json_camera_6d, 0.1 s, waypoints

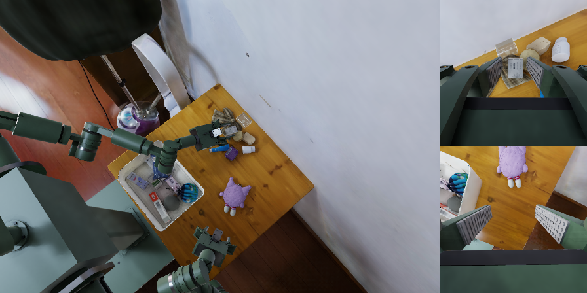R -11 321 1018, 11 5 99, 90 42 -12, 77. L 43 -73 1249, 64 -21 74, 35 94 -4, 47. Camera 1239, 0 -28 -96
{"right": {"position": [-0.011, 0.321, 1.018], "rotation": [0.420, -0.907, -0.003, 0.901, 0.418, -0.116], "gripper": 0.077}, "left": {"position": [0.043, -0.073, 1.249], "rotation": [0.686, -0.282, -0.671, 0.349, 0.936, -0.036], "gripper": 0.047}}

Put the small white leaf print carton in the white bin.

{"right": {"position": [-0.010, 0.321, 1.018], "rotation": [0.415, -0.910, 0.001, 0.903, 0.412, -0.120], "gripper": 0.079}, "left": {"position": [0.046, -0.071, 1.261], "rotation": [0.687, -0.283, -0.669, 0.351, 0.936, -0.036], "gripper": 0.046}}
